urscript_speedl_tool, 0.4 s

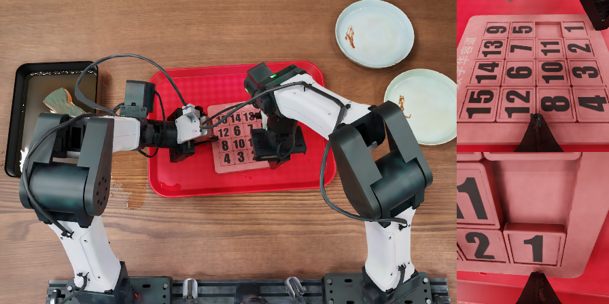R 85 890 254, -3 95 -31, 99 7 11, 0. L -46 891 309, 85 52 10, 12 0 -99, 0. Camera 918, -1 95 30, 100 1 0

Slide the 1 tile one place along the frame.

speedl(in_tool([0.072, -0.003, -0.026, -0.02, 0.36, -0.03]), a=5) # right
rq_move(255) # right
speedl(in_tool([0.001, 0.001, 0.000, 0.00, 0.00, 0.00]), a=5) # left
rq_move(255) # left
